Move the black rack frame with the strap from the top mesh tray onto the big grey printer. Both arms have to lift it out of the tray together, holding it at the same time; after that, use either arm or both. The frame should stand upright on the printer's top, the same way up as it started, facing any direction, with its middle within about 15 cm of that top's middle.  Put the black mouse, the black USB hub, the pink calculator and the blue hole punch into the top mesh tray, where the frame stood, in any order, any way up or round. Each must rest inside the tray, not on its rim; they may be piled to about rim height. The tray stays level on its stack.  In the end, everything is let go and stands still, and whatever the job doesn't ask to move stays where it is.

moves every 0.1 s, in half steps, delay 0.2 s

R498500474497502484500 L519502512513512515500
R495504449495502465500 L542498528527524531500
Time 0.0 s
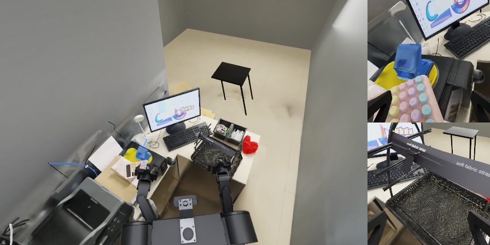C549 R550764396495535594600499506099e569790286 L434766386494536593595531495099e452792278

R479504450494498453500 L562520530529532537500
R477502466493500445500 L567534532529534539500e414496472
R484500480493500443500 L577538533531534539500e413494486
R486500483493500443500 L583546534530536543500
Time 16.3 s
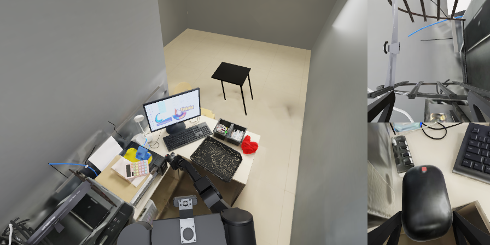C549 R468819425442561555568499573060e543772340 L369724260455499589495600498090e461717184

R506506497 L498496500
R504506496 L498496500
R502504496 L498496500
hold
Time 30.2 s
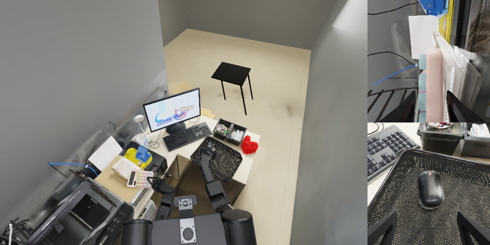C549 R546802437528561574593500464073e556778331 L433780369413500549500600499023e442792274

L502498500500500500485
L504498500500500500485
L502498500500500500485
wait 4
L521466510502506500490
L543432516502512500490
L537408560510524497490
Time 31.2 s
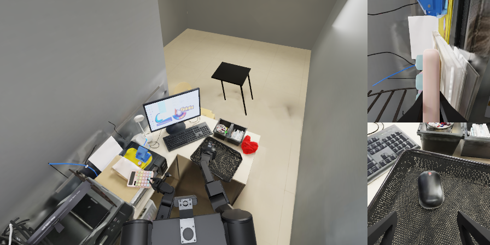C549 R546802437528561574593500464073e556778331 L434780369413501550499600496015e442792276

L511390599518530496490
L503396621517530492490e477484612
L505414615511530487490
L519428614508530483490
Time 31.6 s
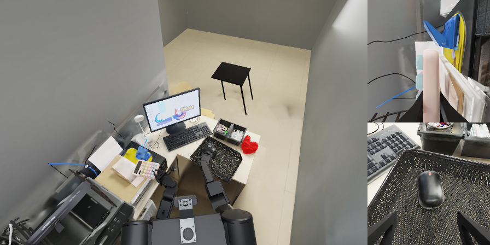C549 R546802437528561574593500464073e556778331 L443766386427505568506600499015e444790288

L527434617508530479490
L537450624503530472490e498458610
L536462626499526470490e498450608
L512494628491514467490
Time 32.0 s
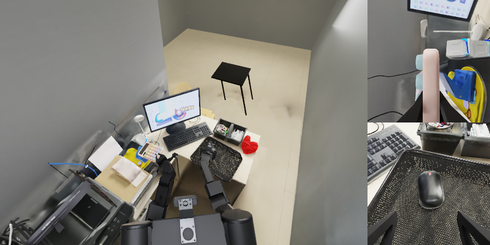C549 R546802437528561574593500464073e556778331 L451755409449515584524597497015e444785308

L494528628480504458490
L479574613466494455490
L465594597460486456490e501440580
L451606576458480460490e483440571
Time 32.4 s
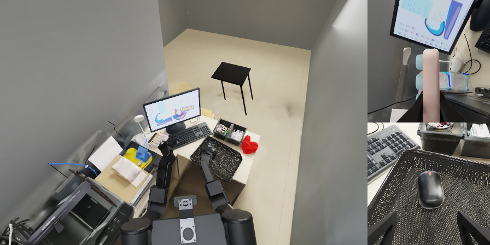C549 R546802437528561574593500464073e556778331 L454759433463538585550585484015e447775326

L438608565456480472490
L435596546461478470490
L447580535468480479490
L464542519483488490490
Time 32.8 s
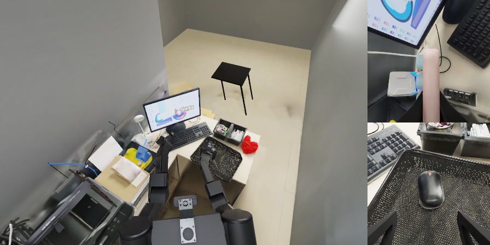C549 R546802437528561574593500464073e556778331 L448780445469569565574561470015e448765338

L473514508492496497490e475482514
L478496504e478494504
L472488503501496506490
L474488504502496504490
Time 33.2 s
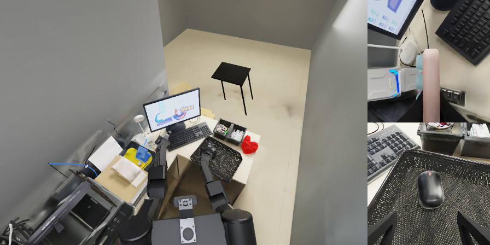C549 R546802437528561574593500464073e556778331 L447787447472577558579553468015e447760343

L477488506
L481488506
L487490505
L498494502
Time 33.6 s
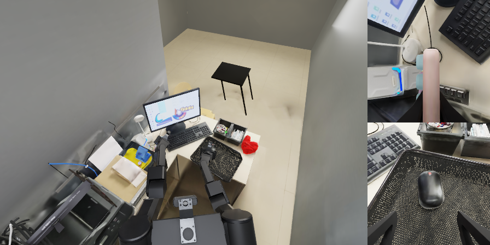C549 R546802437528561574593500464073e556778331 L444786447470576557578554469015e446760343

hold
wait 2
L481530506
L460560514
L449578507496498502490
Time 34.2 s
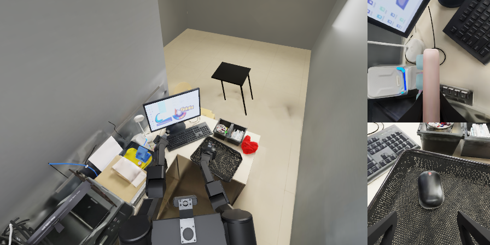C549 R546802437528561574593500464073e556778331 L444785449470574560578555471015e444759344

L452576500494498501490
L476560498
L490544499
L496528500
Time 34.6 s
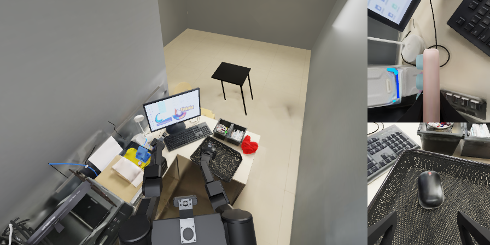C549 R546802437528561574593500464073e556778331 L436799450470575559579554470015e440757344

L494522499
L494510499
L494502499
L494504499
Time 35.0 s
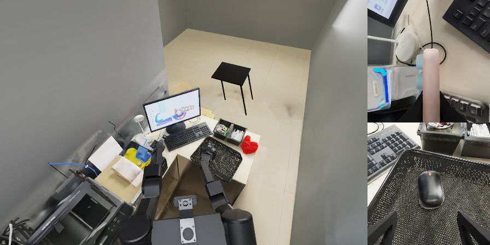C549 R546802437528561574593500464073e556778331 L436803450470575559578554470015e439756345

L494502499
L494502497
L496502498
L496502498
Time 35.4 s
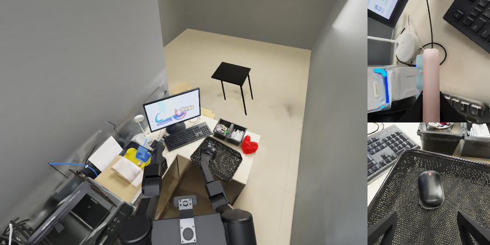C549 R546802437528561574593500464073e556778331 L435803450470575559578554470015e439756345

L498504498
L500504498
L500504498
hold
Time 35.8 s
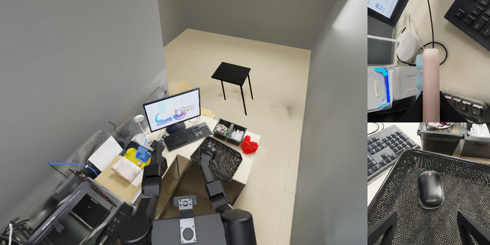C549 R546802437528561574593500464073e556778331 L435803450470575559578555470015e439756345

L509502495
L517500492
L531492491
L543492488502502496490
L561488488503504494490
L570490486503504492490
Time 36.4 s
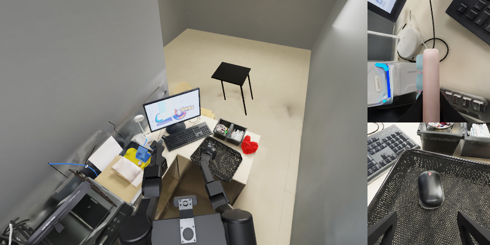C549 R546802437528561574593500464073e556778331 L435803448468575557578555471015e440759343

L574488485505504492490
L574484483505504492490
Re512496505 L576484483505504492490e522520482
Re512496505 L574482485505502492490e517514486
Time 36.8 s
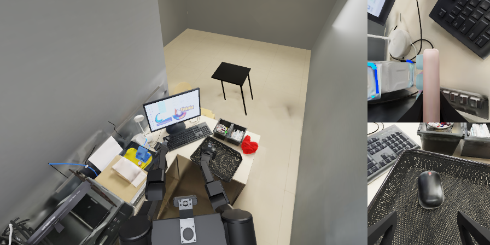C549 R546802437528561574593500464073e556778331 L445803443471577557579553469015e445764339

R500494504 L562484486502504498490
R498496502 L558486485503504494490
R496498502 L557484489505504492490
L555486489505504492490
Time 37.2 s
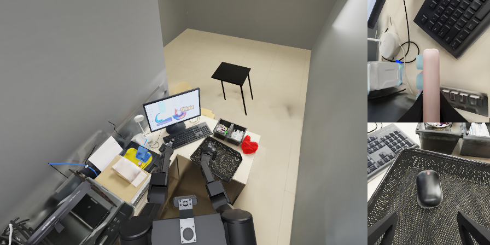C549 R546802437529561574593499464073e558778331 L455802440473578557580551469015e448767336

L541488496503502494490e504502498
L526488500e498496504
R496498502 L503476508
L483466512
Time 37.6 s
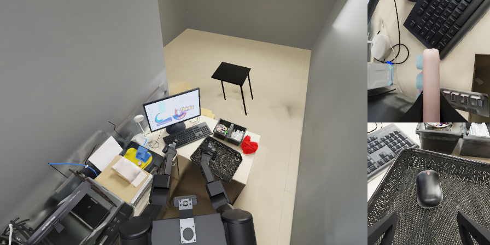C549 R546802437529561574593499464073e558778331 L463802438477579557581548467015e450768335

L482434516
L488396525506498499490
L510382517520510482490e474494504
L526392500529520465490e464516481
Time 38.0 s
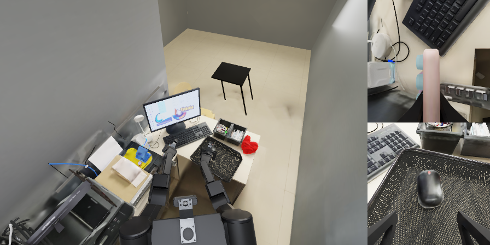C549 R546802437528561574593500464073e558778331 L460797437475581554580548465015e447768335

R483488462500492520496 L516420475535524465490
R467476427500482540500 L528452458532528455490
R475466401503480551492e540546399 L531466443534530457490
R491470401501484554495 L528454438542530460490
